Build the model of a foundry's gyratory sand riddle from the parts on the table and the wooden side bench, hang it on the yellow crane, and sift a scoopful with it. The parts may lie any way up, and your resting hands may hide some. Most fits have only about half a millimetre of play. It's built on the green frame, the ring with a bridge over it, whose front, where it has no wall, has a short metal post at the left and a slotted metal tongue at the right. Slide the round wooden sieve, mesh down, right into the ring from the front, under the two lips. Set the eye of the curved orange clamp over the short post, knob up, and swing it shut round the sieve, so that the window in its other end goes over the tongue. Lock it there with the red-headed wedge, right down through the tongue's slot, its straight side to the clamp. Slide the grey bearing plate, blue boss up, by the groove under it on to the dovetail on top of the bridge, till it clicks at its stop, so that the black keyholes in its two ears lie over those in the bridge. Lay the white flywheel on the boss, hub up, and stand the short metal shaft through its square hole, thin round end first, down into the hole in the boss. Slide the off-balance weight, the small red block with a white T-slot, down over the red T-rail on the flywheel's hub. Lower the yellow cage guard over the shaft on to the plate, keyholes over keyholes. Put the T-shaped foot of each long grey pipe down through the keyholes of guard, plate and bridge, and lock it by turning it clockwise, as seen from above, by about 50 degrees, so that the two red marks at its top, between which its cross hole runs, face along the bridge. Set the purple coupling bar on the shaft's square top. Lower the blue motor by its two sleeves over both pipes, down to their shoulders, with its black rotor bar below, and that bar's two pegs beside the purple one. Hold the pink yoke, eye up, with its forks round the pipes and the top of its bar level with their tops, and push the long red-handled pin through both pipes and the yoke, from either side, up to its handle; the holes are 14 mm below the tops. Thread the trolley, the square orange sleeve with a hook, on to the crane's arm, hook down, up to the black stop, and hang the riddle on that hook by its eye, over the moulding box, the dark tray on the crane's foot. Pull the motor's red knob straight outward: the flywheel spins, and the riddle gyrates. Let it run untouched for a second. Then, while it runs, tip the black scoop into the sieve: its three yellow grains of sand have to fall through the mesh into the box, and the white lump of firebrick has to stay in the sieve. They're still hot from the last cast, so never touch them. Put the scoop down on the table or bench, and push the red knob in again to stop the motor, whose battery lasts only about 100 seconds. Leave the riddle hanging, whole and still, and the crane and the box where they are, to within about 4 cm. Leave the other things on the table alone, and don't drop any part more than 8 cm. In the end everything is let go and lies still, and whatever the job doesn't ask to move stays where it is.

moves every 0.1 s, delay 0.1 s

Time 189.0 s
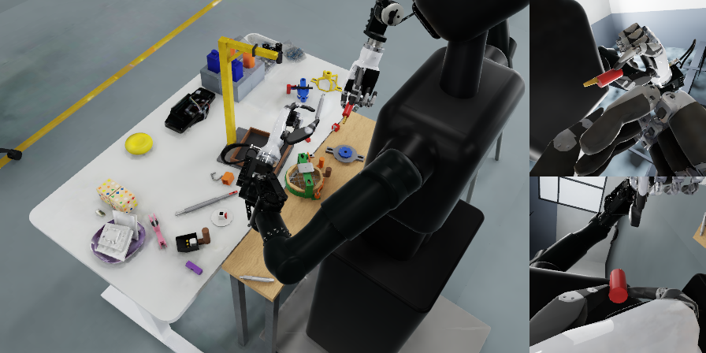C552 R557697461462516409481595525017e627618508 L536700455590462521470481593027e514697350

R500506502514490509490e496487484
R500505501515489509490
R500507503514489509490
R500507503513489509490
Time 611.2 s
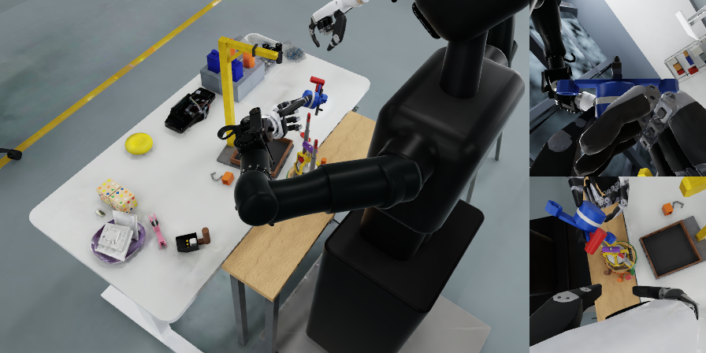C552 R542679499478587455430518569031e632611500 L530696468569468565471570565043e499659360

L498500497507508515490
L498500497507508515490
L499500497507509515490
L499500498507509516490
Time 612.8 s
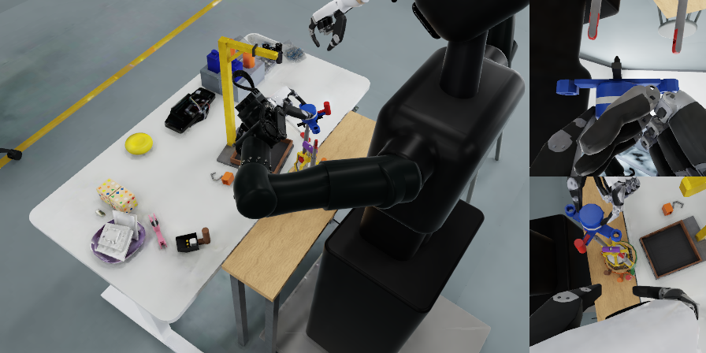C552 R542679499478587455430518569031e632611500 L532703464592534519476511597043e498658363

L508501504505506509490
L506502505504504507490
L506502505503504505490
L506502505502503504490
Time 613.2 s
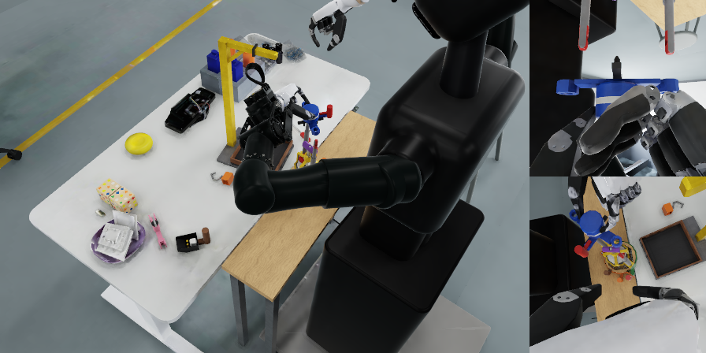C552 R542679499478587455430518569031e632611500 L534705466588545514483502599043e498658365

L506501506502502503490
L505502505502502503490
L505503504501502503490
L504504503
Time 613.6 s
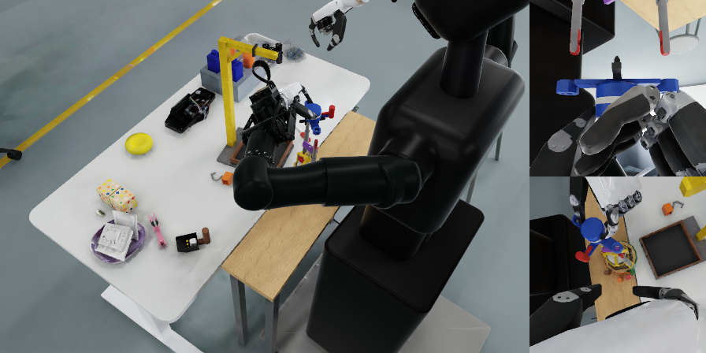C552 R542679499478587455430518569031e632611500 L536706468586549512486500599043e498658368

L503504503501501501490e500507502
L502506502e500508501
L501507501
L500507501
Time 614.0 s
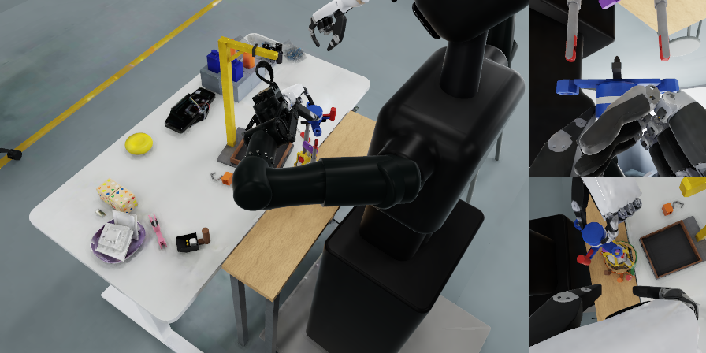C552 R542679499478587455430518569031e632611500 L537709469586550511488499599043e497660369

L501507501
L501505501
L500505500
L500505500
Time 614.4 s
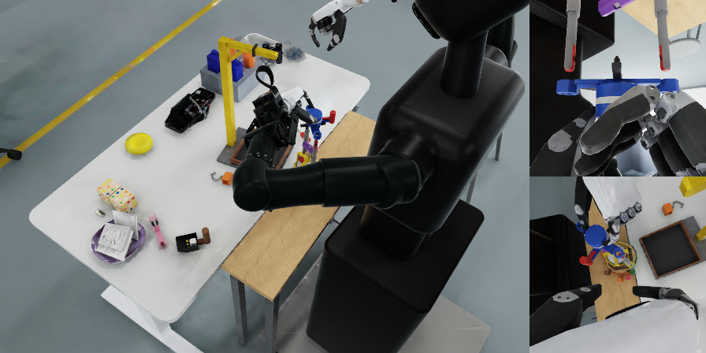C552 R542679499478587455430518569031e632611500 L537711469586550511488499599043e497662369

L500505501
hold
hold
hold
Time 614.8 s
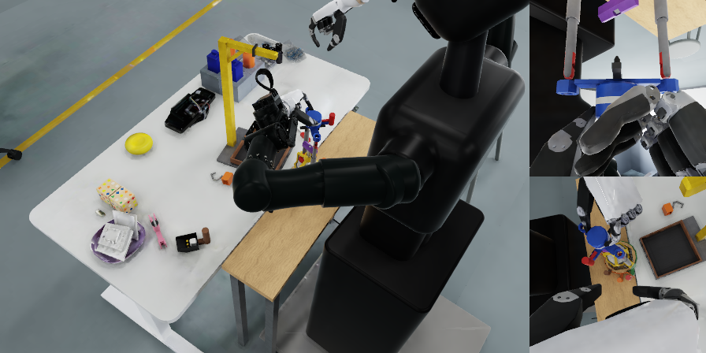C552 R542679499478587455430518569031e632611500 L537713469586550511487500599043e497663369

hold
hold
hold
L500499499
L500500498
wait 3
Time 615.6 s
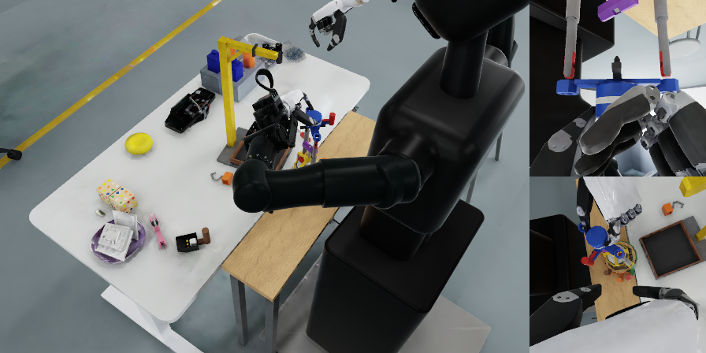C552 R542679499478587455430518569031e632611500 L537713468586550511488499599043e497663369

hold
hold
L499501500
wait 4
L500503500
L500506500
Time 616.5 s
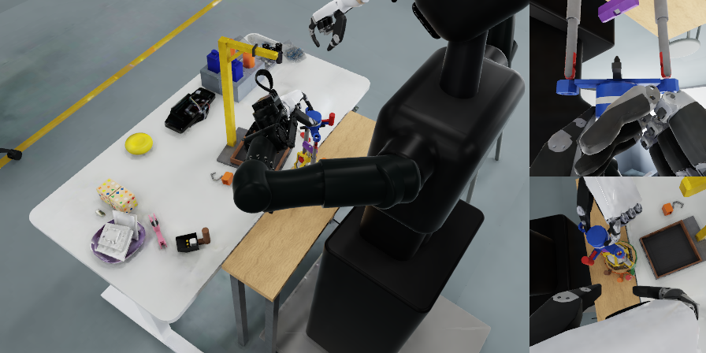C552 R542679499478587455430518569031e632611500 L537713468586550511487499599043e497663369

L501507500
L501507501
L501507501
L501507500
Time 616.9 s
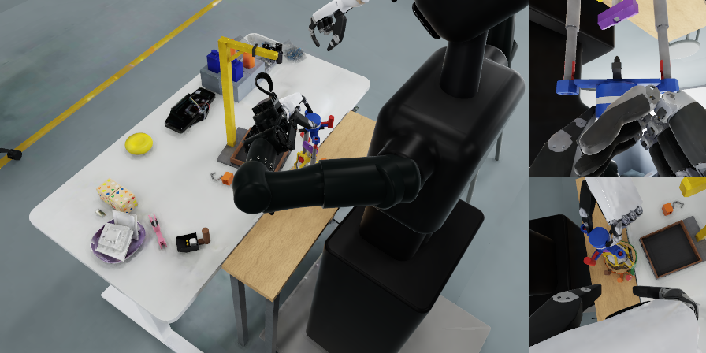C552 R542679499478587455430518569031e632611500 L537716468586550512487499599043e497664369

L501507500
L501507500
L501507500500501500490
L501507500
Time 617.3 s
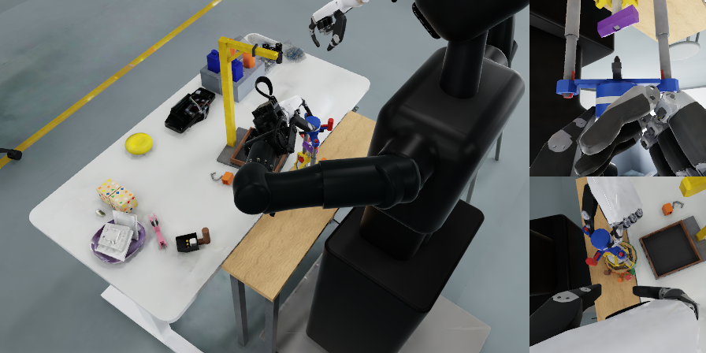C552 R542679499478587455430518569031e632611500 L537719468586550511488499599043e497665370

L501507500
L501508500
L501506500
L501506500
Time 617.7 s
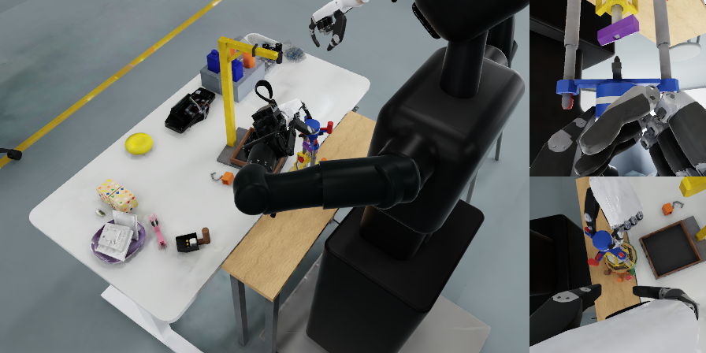C552 R542679499478587455430518569031e632611500 L537722468586550511488499599043e498667370

L501507500
L501507500
L501506500
L501506500
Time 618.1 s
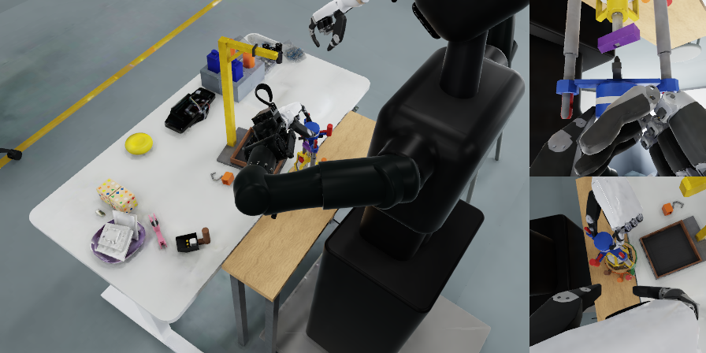C552 R542679499478587455430518569031e632611500 L537724468586550511488499599043e498668371

L502506500
L502506501
L501507501
L501506500
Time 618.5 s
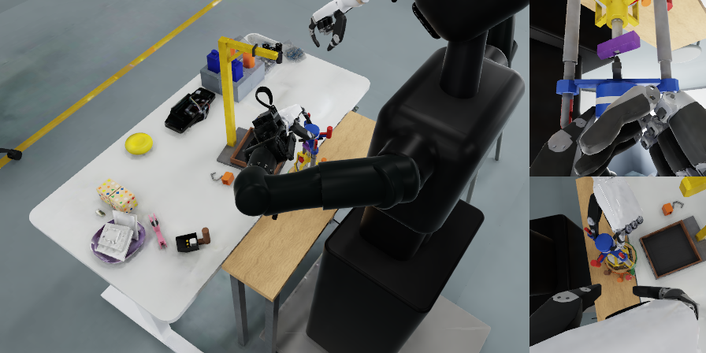C552 R542679499478587455430518569031e632611500 L537727468586550511488499599043e498669371

L501506500
L501507500
L501506500
L501506500
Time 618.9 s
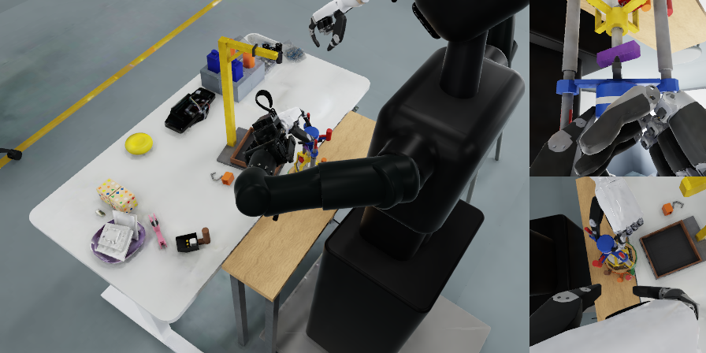C552 R542679499478587455430518569031e632611500 L537729468586550511488499599043e498671372

L501507500
L501507500
L501503500
hold
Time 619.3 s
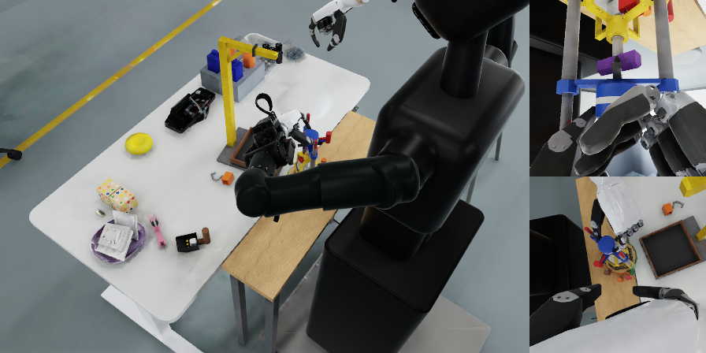C552 R542679499478587455430518569031e632611500 L537732468586550511488499599043e498672372

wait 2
L501500500501500500516
L501500500501500500516
L501500500500500500515
L500500500500500500505
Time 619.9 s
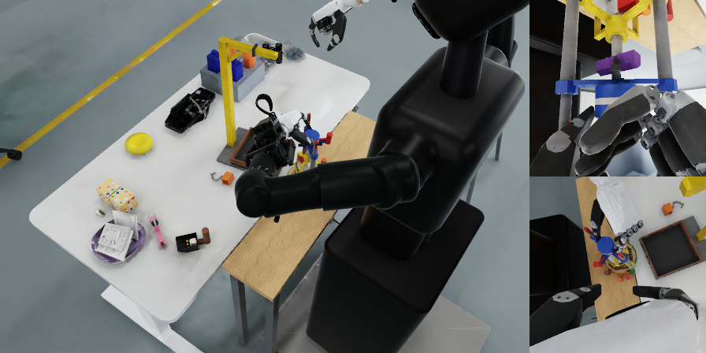C552 R542679499478587455430518569031e632611500 L537732468586550511488498599047e498672372

hold
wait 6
L494500499
L489500498
L484500498
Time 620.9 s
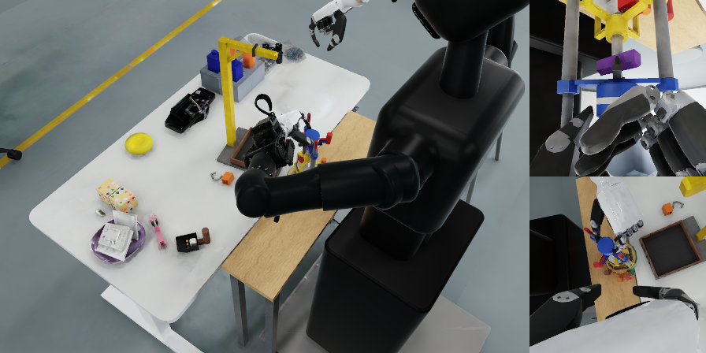C552 R542679499478587455430518569031e632611500 L536731468586550511489498599049e498672372

L484499499
L483499499
L483499499
L483496496
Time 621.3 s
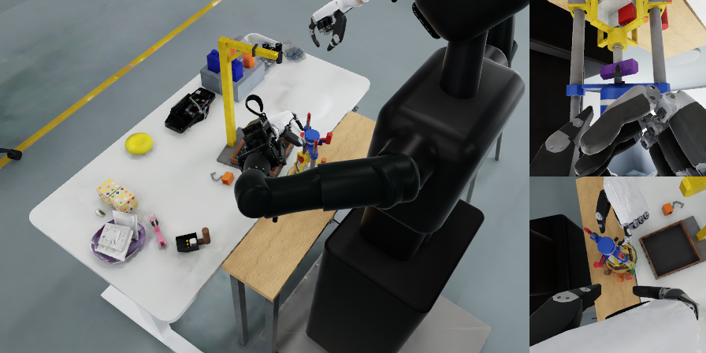C552 R542679499478587455430518569031e632611500 L530731467586550511488498599049e498671370

L483492493500498501500
L480487489500496501500
L480483485500495500500
L476484482499493501496
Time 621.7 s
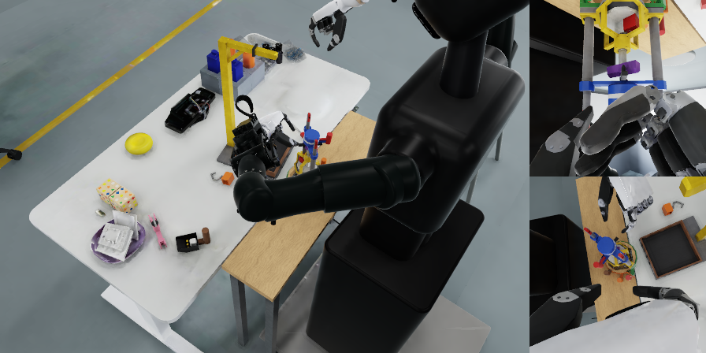C552 R542679499478587455430518569031e632611500 L523728464585550514485498599049e498668366

L472487481499492501500
L473490482499492501500
L472493482499491501500
L470495481498490502500
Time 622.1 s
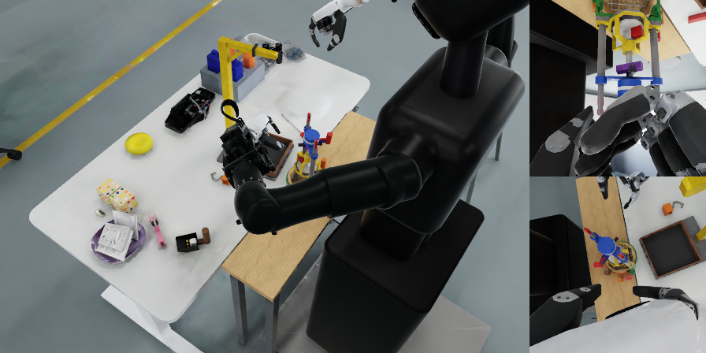C552 R542679499478587455430518569031e632611500 L513723456583551522474500597049e500663357

L468496480498489502500
L480497487499493501500e505500485
L479500487499492501500e505501487
L473501484498490501500
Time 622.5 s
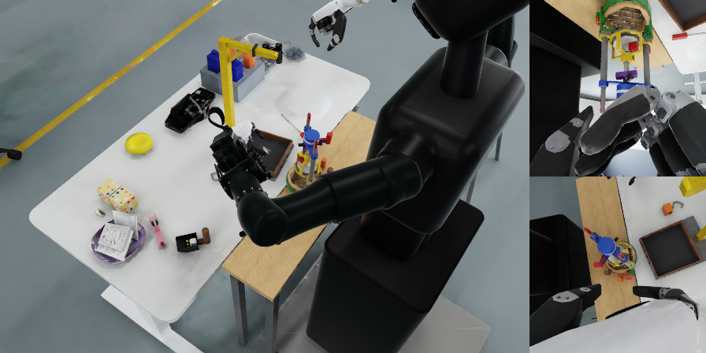C552 R542679499478587455430518569031e632611500 L503722450578554531463501593049e502661350

L467501481498488501500
L478501487499492501500
L477503487498492501495
L472504484498489501495
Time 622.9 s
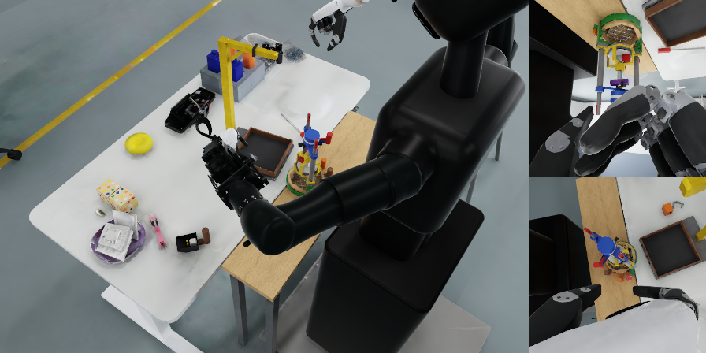C552 R542679499478587455430518569031e632611500 L493722444573555540451502587048e504660345

L466505480498487501500
L478504487498492501500
L477505487498491501500
L472507485498489501500
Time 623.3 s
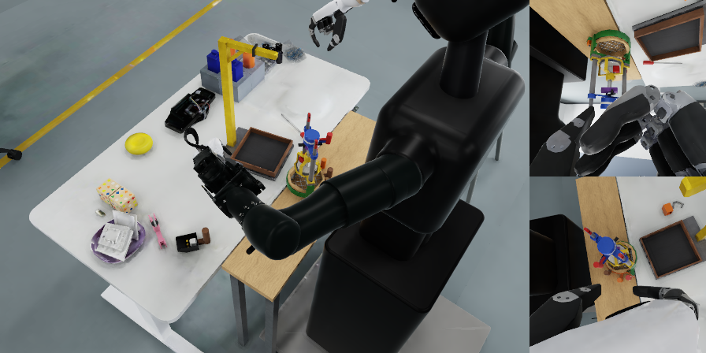C552 R542679499478587455430518569031e632611500 L483723438567557548440503580045e506659342

L466509481498487502500
L478506488499492501500
L479507488498491501494
L473509486498488501494
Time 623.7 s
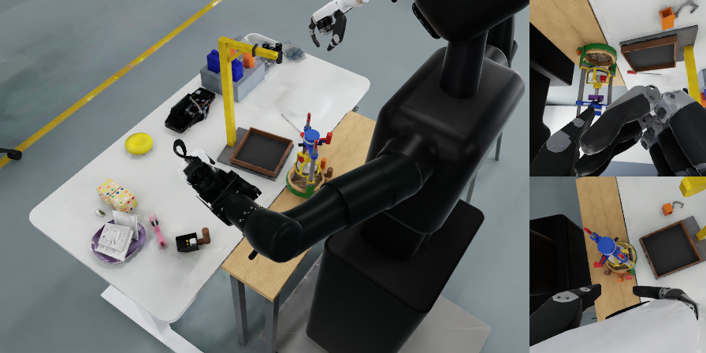C552 R542679499478587455430518569032e632611500 L473726433559559555429504571043e507659341

L468512482498487502500
L480508488498492501500
L481509490498492501500
L474512488498489501500
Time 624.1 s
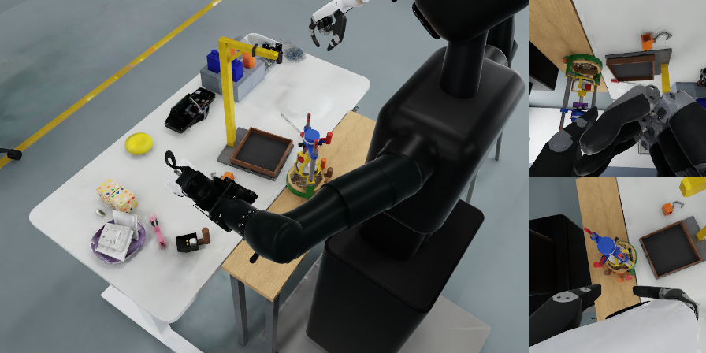C552 R542679499478587455430518569032e632611500 L463730428549562562420504560039e507660340

L470515485498487501500e499511501
L471517486498487501500e499513502
L471519486498486501500
L472519487498487501500
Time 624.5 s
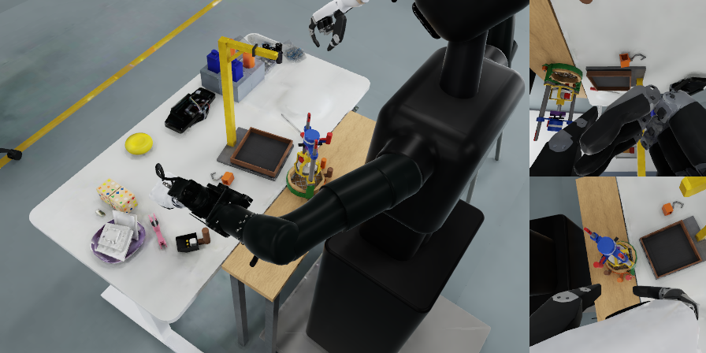C552 R542679499478587455430518569032e632611500 L452736422536564568411504544039e506663342

L473519489498487501500
L473521489498487501500
L474522489498487501500
L474525490497487501500
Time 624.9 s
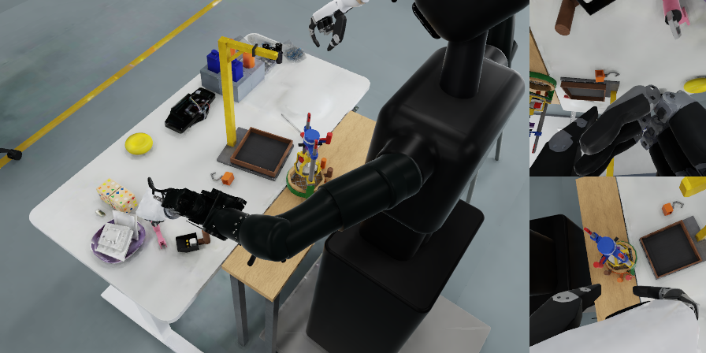C552 R542679499478587455430518569032e632611500 L440743418522566571404503527039e504668346

L476527491497488501500
L477527492498487502500
L479529493498488502500
L484528497498490501500
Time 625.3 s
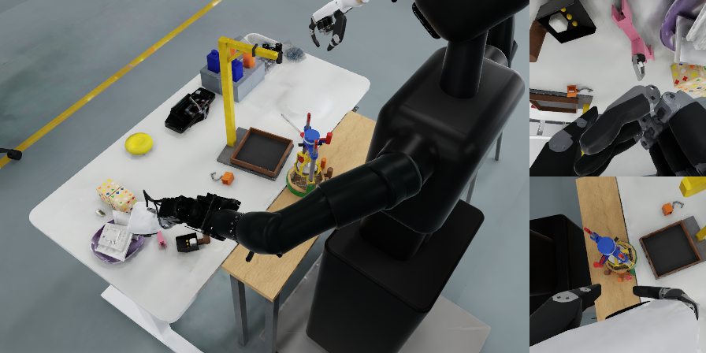C552 R542679499478587455430518569032e632611500 L430754414507569572400501509039e503676353

L487524498499491500500
L492515499499495500500
L497512500499497500500
L499513502500497500500
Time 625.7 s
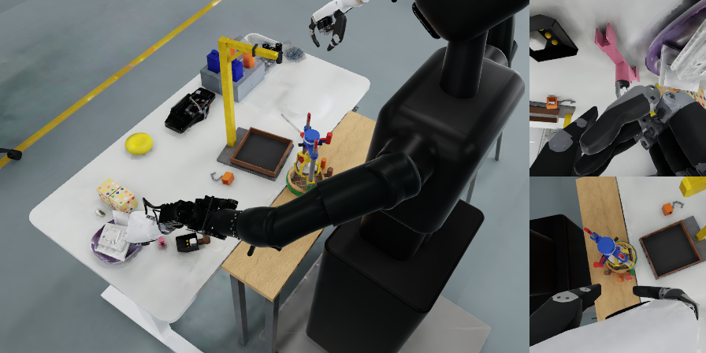C552 R542679499478587455430518569032e632611500 L426762414500570571400500500039e502683360

L500514503
L499511502500498500500
L499508502
L499507502500498500500
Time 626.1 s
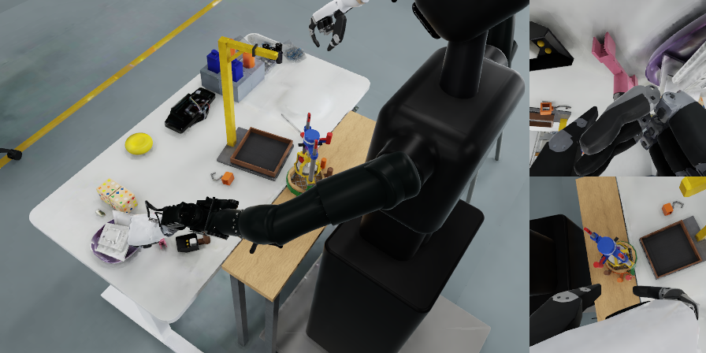C552 R542679499478587455430518569032e632611500 L426767415498571571400500497039e503686363

L499507502
L499507502500498501500
L499507501
L500504501
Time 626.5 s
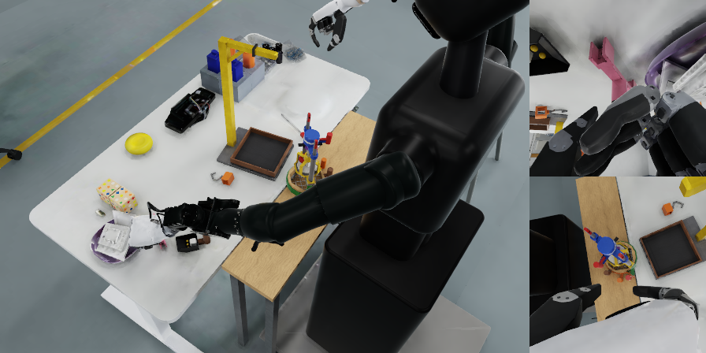C552 R542679499478587455430518569032e632611500 L425769415496571571400500495039e504688366

hold
hold
hold
L499503504
L499507507
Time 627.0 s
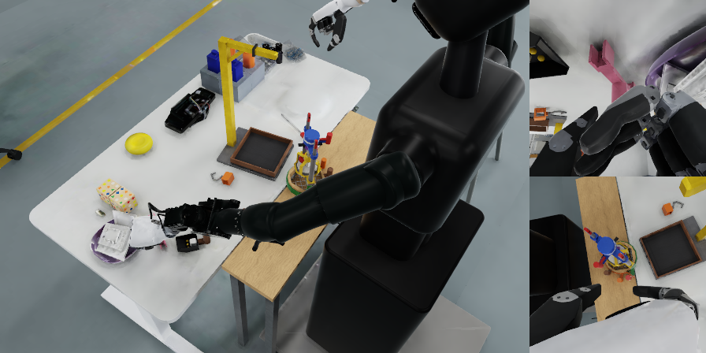C552 R542679499478587455430518569032e632611500 L425770416496571571400499495039e504689367

L499508510
L499508510
L499508510
L499508510
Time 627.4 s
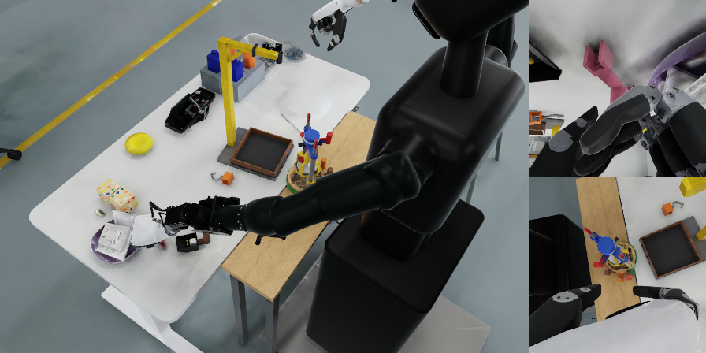C552 R542679499478587455430518569032e632611500 L425774419496571571400499495039e505693373

L499505506500500500463
L500501502500500500463
L500499500500500500485
L499499500500500500485
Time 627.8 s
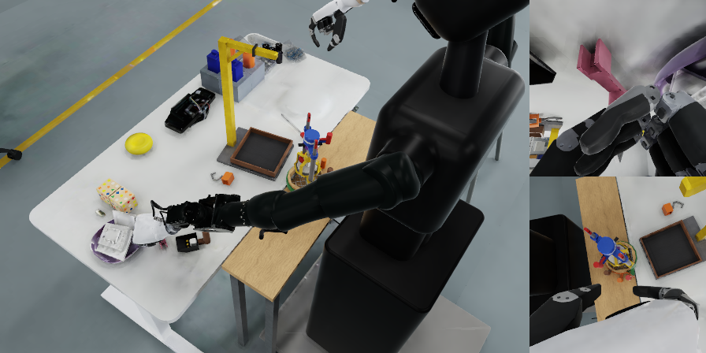C552 R542679499478587455430518569032e632611500 L425776421496571571400500495019e507695377

L498499498500500500485
L499490500
L500480501
L498474499
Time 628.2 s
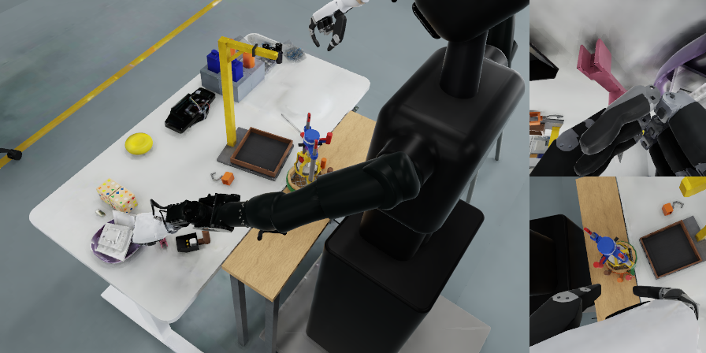C552 R542679499478587455430518569032e632611500 L425773421496571571400500495019e506693375

L499474499
L499484500
L499493500
hold
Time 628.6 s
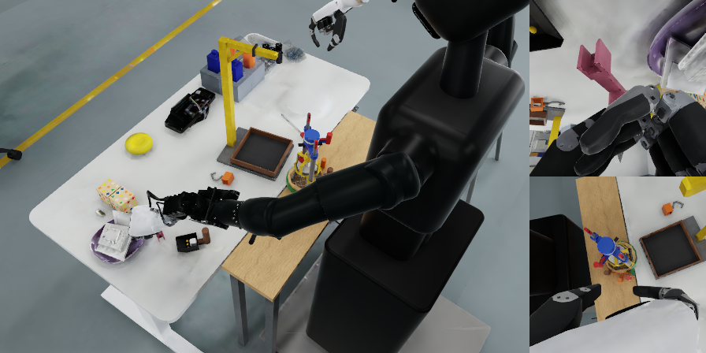C552 R542679499478587455430518569032e632611500 L425766421496570571400500495019e503687368

L499499498
L499500498
L499500499
hold
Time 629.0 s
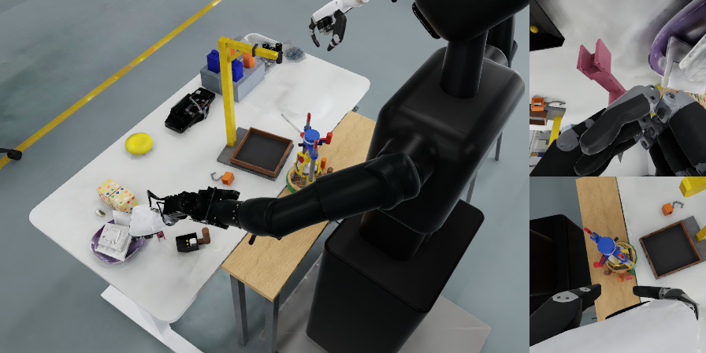C552 R542679499478587455430518569032e632611500 L425765421496570571400500495019e503687368

hold
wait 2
L508490508503506504490
L516481517507512508490
L521479518509515509490
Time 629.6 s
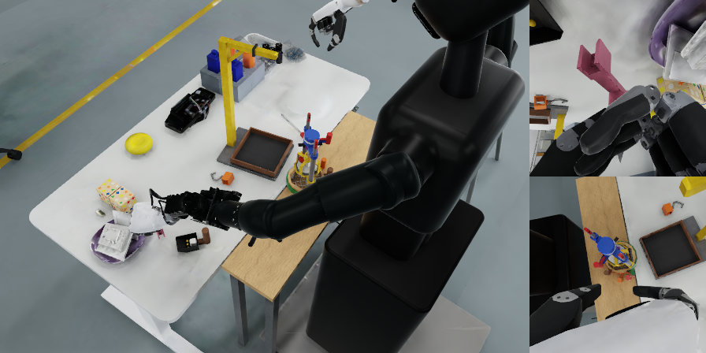C552 R542679499478587455430518569032e632611500 L427762424497568573400495501019e503686365

L521480517508515509490
L522479517508514509490
L523478517508514509490
L526478517508515509490
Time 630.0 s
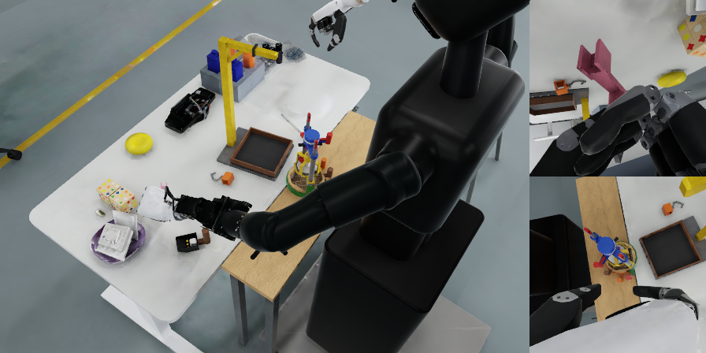C552 R542679499478587455430518569032e632611500 L435753431505559581404480520019e503683357

L527478516508515509490
L529481515508514507490
L529483513507512506490e507505486
L524486510505510505490e507506488
